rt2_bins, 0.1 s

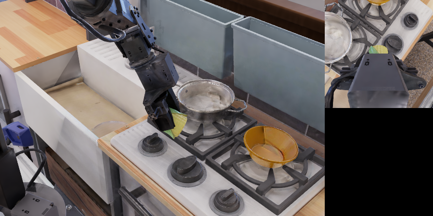R 256 47 71, 21 -37 -90, -79 -61 6, 33. Camera -59 -317 432, 52 62 -58, 77 -64 0

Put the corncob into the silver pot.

0 131 129 134 137 136 122 255
